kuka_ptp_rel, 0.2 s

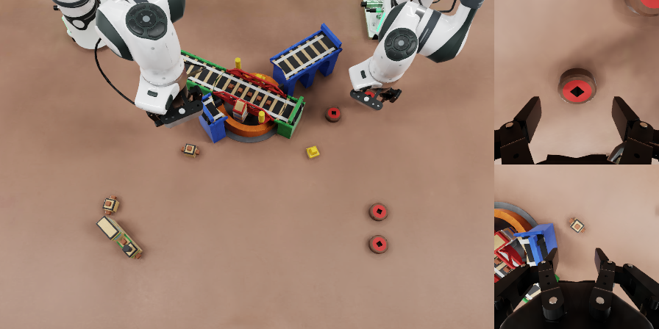R joints 12 8 29 -119 -7 126 18, 437 -164 218, 2 -3 -100, 45 -89 4, 56. L joints -53 -1 26 -161 4 144 3, 274 397 58, -22 14 -97, -55 -84 1, 76. Camera 859 22 1059, -33 -1 -94, 0 100 -1

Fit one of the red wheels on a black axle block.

R: PTP_REL {A1 -2.50, A2 2.18, A3 -3.51, A4 0.95, A5 -0.64, A6 1.08, A7 1.00}
R: GRIP(55.3)
L: GRIP(75.7)
